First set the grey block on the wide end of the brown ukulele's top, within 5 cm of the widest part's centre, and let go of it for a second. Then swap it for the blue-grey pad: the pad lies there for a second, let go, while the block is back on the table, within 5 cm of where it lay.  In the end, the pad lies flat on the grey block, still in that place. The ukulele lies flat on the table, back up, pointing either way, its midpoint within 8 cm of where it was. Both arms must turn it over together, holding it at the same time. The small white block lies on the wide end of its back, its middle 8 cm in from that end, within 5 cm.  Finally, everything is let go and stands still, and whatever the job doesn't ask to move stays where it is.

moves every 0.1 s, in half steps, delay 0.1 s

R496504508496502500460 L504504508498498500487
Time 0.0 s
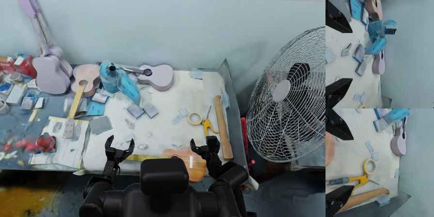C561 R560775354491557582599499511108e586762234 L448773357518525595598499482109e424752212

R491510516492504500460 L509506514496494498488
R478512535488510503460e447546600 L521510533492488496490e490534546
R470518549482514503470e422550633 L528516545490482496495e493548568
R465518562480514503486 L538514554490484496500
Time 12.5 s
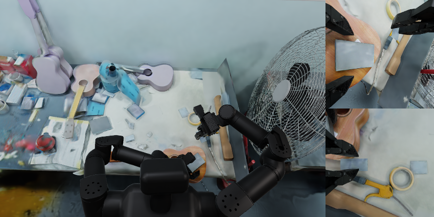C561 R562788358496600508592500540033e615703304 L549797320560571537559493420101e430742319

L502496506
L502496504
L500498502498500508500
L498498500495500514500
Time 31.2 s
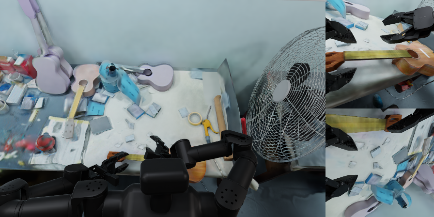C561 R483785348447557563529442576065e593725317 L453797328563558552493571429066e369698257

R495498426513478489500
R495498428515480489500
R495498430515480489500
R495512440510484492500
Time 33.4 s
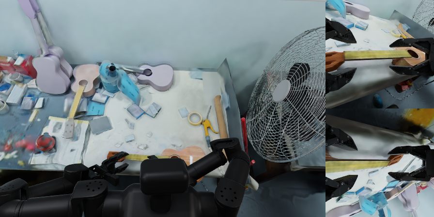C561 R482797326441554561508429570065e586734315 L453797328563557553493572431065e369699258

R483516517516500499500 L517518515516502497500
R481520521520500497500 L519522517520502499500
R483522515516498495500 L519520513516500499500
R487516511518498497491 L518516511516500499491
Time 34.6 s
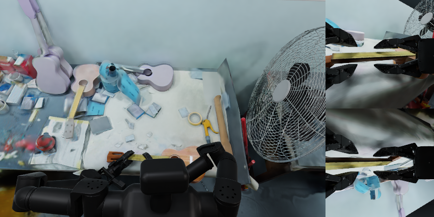C561 R475802334443527578504406535047e572746312 L460802335565528571496594466046e372716271

R502502502528502497500 L504498504528500497500
R500504500522500497500 L504506498522500497500
R500506496514500497500 L502506498514500499500
R500500500508500498460e503514484 L500504498506500500460
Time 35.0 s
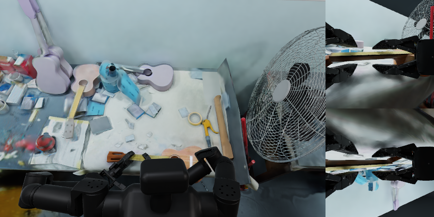C561 R475802334444517581502402522047e570750309 L461802336565517574498598479046e373720273

R498502498502500500460e507510488 L502502500502500500460
R504502500498500500463 L500500500500500500464
R502502500498500500478 L500502500500502500477
R502502500498500500478 L500502500500502500477
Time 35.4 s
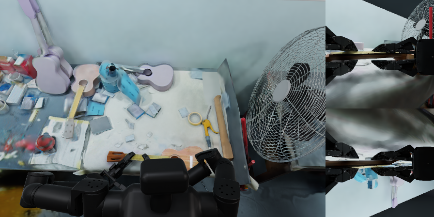C561 R475802334443516581502402521024e570751308 L461802336565516574498598480024e374721273

R502502500500500500478 L500502500500500500477
hold
hold
hold
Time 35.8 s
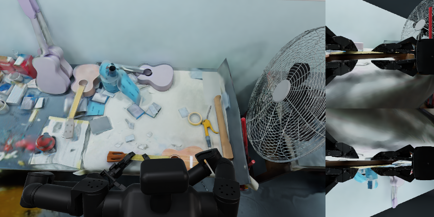C561 R475802334443516581502402521024e571750308 L461802336566516574498598480024e373720273

hold
R500492500 L500490500
R500482500496500500490 L498482500
R500460502492498500490 L498460502494500500490
R498444506490498502490 L498446504490498502490
R498438510484498503490e527470519 L496442508482496501490
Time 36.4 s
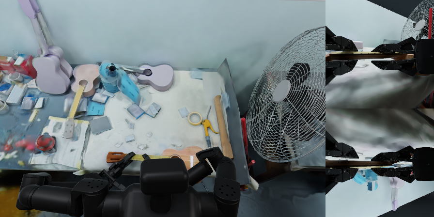C561 R475797333442522579501404527023e574747310 L461797335565521573498597475021e371715269

R496444510476496505490e531462523 L498448508476496501480
R495448512472496505480 L498452508472496503481
R495452514470496505481 L498456508468494503482
R495456514468496505481 L498460510468494501482
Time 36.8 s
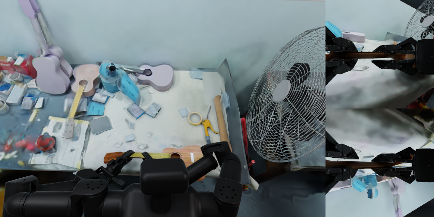C561 R474789333439541568501415552020e581738315 L460789334562542566497586449019e369703261

R497458516468496505490 L498464510468494501482
R497464516468496505490 L498468510470494501490
R497468518468496505490 L497472512470494501490
R497472518468498503490 L499476512468496501490
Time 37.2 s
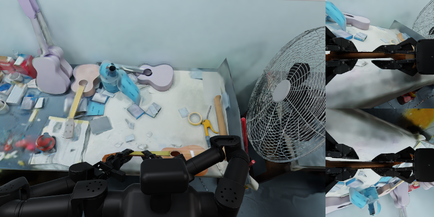C561 R474786333437555554500430571020e587729318 L460786334559557557499571430019e369697256

R497474518468498503490 L499478512468496501490
R497480516468498503490 L498482510470496501490
R497484516468498503490 L500486508470496501490
R497490514468498503490 L500492508468496501490
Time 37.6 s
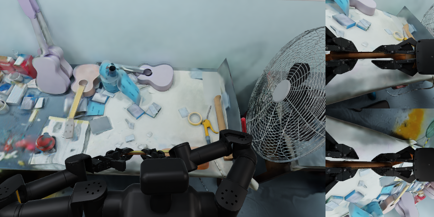C561 R474785333435567535498452588020e593722318 L460785333558571541501549413019e369696257

R499492516468498501490 L500492510468498501490
R499496514468500501490 L500498508468498501490
R499502514468500501490 L500504508468498501490
R499510512468500499490 L500512506468498501490
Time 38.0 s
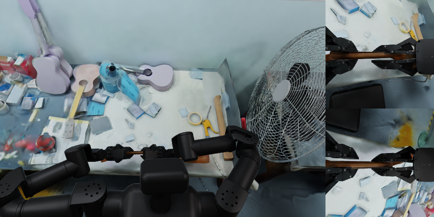C561 R474786333435574515496477597020e595718318 L460786332557579521502524403019e369699263

R499512512468500499490 L500514508470498499490
R497516512476500499490 L500518506476498499490
R497516512484500499490 L500518508482498499490
R498512508490500502490e496514498 L498514504488498501490
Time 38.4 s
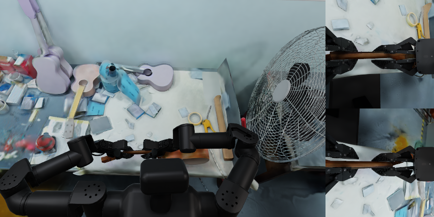C561 R474790333436577500495497600020e594718319 L460790333558581506504505400019e369703271

R498508506494500502490e498514496 L498510502494500502490
R498508504496500500490 L500508502496500500490
R500506504500500498540 L500506500
R500502504504500498540
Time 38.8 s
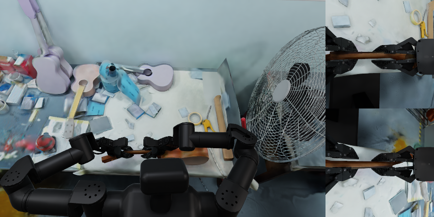C561 R474792334435576497495500600023e594719318 L459792333557582504504501400019e370704273

R500500504512500501540
R498500502518500501528
R500502500528500501515
R502500500536500500508
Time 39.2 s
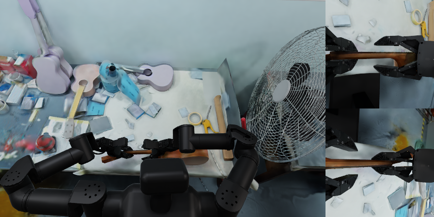C561 R474791336435575509496486599067e594720318 L459792333557582503504501400019e370704273

R502502494536498500500
R500502496538498502500
R502504494536498502500
R502504492534498500500
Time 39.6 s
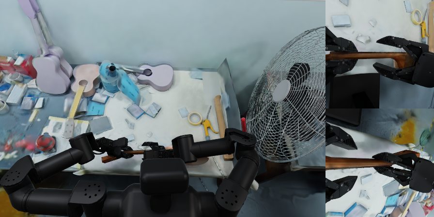C561 R474791337434569529496459591070e595723316 L459792333557582504504501400019e370704273

R502502494536498500500e494528490
R498500492538498502500e492532490
R501506488534500502500
R502508490534500500500
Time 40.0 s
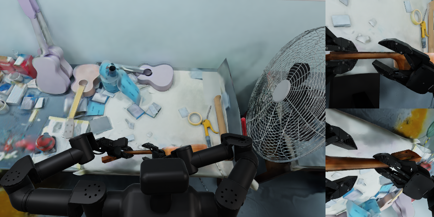C561 R474790338433558547498435576070e594727315 L459792333557582504504501400019e370704273

R502508492536498500500
R502508492536498500500
R502506492536500500500
R500502492536500500500
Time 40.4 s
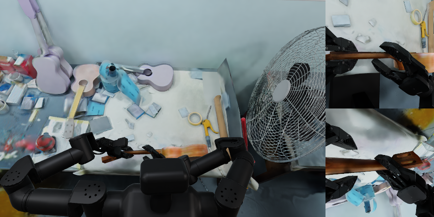C561 R475789338433542561498417555070e590732315 L460792333557582504504501400019e370704273

R498504492536498500500
R500502494536498500500
R500504494536500500492
R498502494538500502492
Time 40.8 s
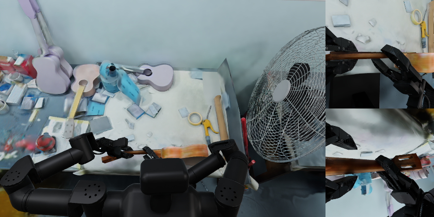C561 R475788338433523570499405530069e584738314 L460792333557582504504501400019e370704273

R498504492538498502494
R500504494536498500500
R500504496530500499500
R498502496522500499500
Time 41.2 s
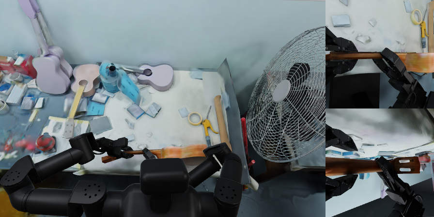C561 R475788337432504573500400505063e580743312 L460792333557582504504501400019e370704273

R498500496512500501460
R498498496504500500460
R498498498502500500460
R498508500498500498461
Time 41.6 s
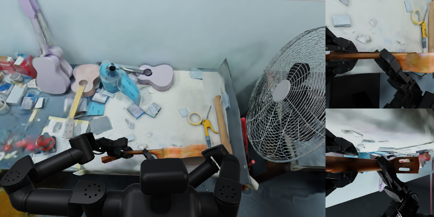C561 R475787337432499573501400499040e578745311 L459792333557582503504501400019e370704273

R498508500498500498461
R500508500498500498461
R500508500
R500508500
R498508500
R498508500
R500508500
R500508500
R500508500
R498508500
R500504500 L500500500500500500540
R500500502500500500490 L498500500502500500540
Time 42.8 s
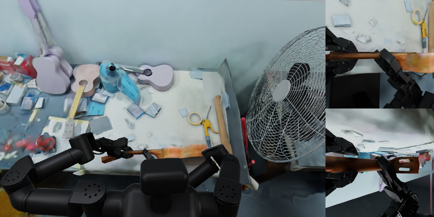C561 R475788337432500573500400500040e578745311 L460792333558582503504502400022e370704273

R500496502 L494502502510500502540
R500494502 L488506505518498503529
R498494502 L492504500526500501516
R498494502 L492504498532498503508
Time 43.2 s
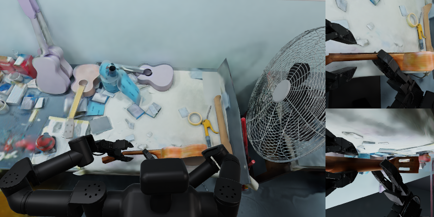C561 R475788337432500573500400500040e578745311 L460791335558580515503516401067e369703269

R498494500 L492504494534498504500
R498494500 L494504494534500502500
R500494500 L492506494534498502500
R500496500 L492506494534498504500
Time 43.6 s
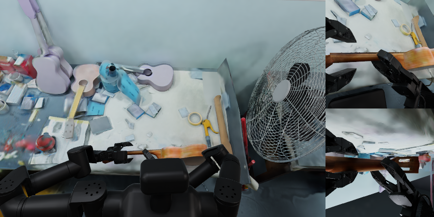C561 R475788337432500573500400500040e578745311 L459790336556572540503546411069e369699262

L492506490534500504500
L492506492534500502500
L492508490532498501500
L492508490532498503500
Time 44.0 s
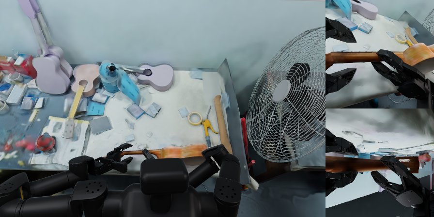C561 R475788337432499573500400499040e578745311 L459789336556561556503566425069e369699259

L492508492534498504500
L492510492534498502500
L490512492532498503500
L490512492532500505500
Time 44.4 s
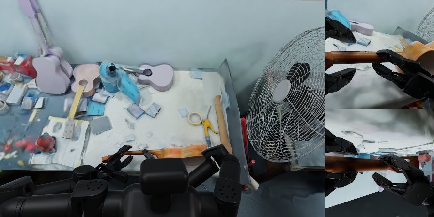C561 R475788337432499573500400499040e578745311 L459788336555544571503584446069e369702260

L492510492534500504500
L492512492534498504500
L492512492534498504492
L494510492534500504492
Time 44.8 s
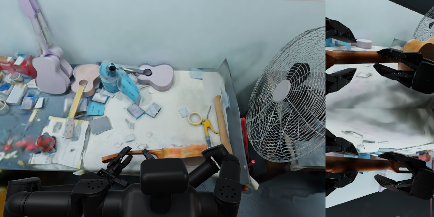C561 R475788337432499573500400499040e578745311 L459787336554523581502596471068e370710265

L492510492536500504494
L494510492536500504500
L494512492526500505500
L496510494520500505500e510534498
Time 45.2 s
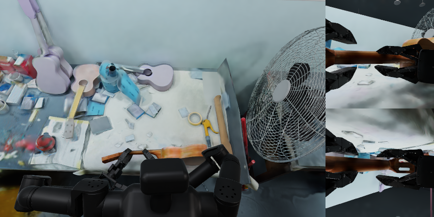C561 R475788337432499573500400499040e578745311 L459787336554503584501600496062e372719269

L494508496512500503460e504520492
L492510496502498502460
L494506498500500502460
L496502498500500502465
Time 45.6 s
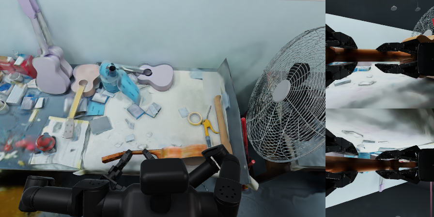C561 R475787337432499573500400499040e578745311 L458787335554499584501600501037e373722269

L496502498500500502464
L496502498500500502464
R500494500494500500490 L496496498496500502490
R500488500490500500490 L496490498490500502490
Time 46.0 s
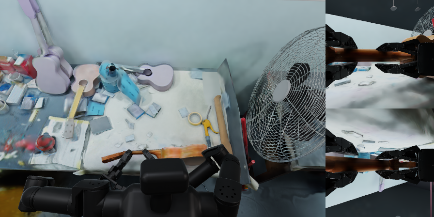C561 R475787337432501573500400501040e579744311 L458787335554501584500600499037e373720268

R500482502480500499490 L498482500480500499490
R500478504472500499490 L498478502470498499490
R500480506468500499490 L498482504466498498490
R502488506466500498490 L498490504466500498490
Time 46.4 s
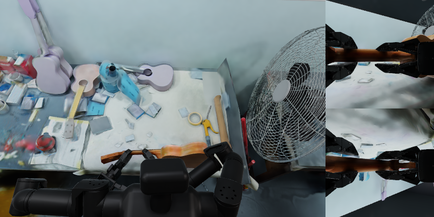C561 R475785336432516572499402521041e583739313 L458785334554518582501598479037e370711265

R502496506466500498490 L498496504466500498490
R500496506466500500490 L498496504466500498490
R500502506466502500490e532482493 L498502504466500498490
R502506504466502498490e530486491 L498506504466500498490
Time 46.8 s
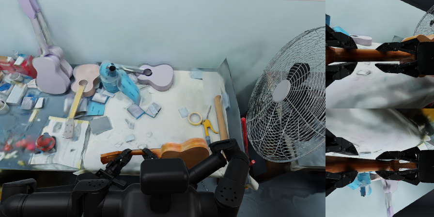C561 R475787336432536564497411546041e588734314 L458786334555538574502588453037e369701260

R502510502464502500490 L500510502466500498490
R502512504464502500490 L498510502466500498490
R502512506466502500490 L498510504468500499490
R502512506466502498490 L498512506468500501490
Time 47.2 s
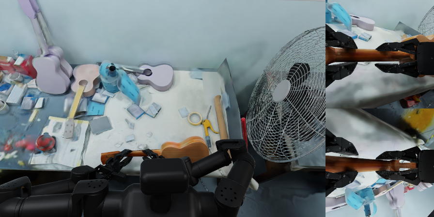C561 R475791334433553552497427569041e593732313 L458790333556556561503572431037e369698259

R502516504466502498490 L498516504466500500490
R500518504466500500490 L498520504466500498490
R500522502466500500490 L498524502466498498490
R502522502466502498490 L496524504468498501490
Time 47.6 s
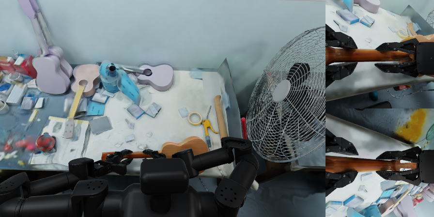C561 R475797332434567534496451587041e596729312 L459795331556572541503548412037e369699261

R500524502464502498490 L496526504468500501490
R498526502464502500490 L496528504466500500490
R498530500466502500490 L494534504466500500490
R500534500466502498490 L494538502466498498490
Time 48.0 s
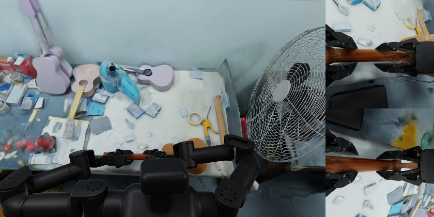C561 R476803331435574518496473596040e596729312 L459801330557579524503527404037e369703266

R498520502480500499490 L494526504480498499490
R496516504484500501490e496512496 L492522506484498501490
R498520498480500501490e494514496 L492528500480500501490
R498522500480502501490 L494528502482500501490
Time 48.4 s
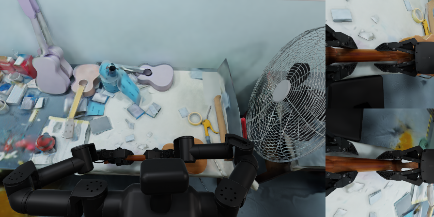C561 R476808330435576506495489599040e595730312 L459806330558581511503511401037e370707271

R498512500490502500490 L494518502490498502490
R498510502494502500490 L494514502494498502490
R498512500494500500490 L494516502492500502490
R498514500492500502490 L494518502492500502490
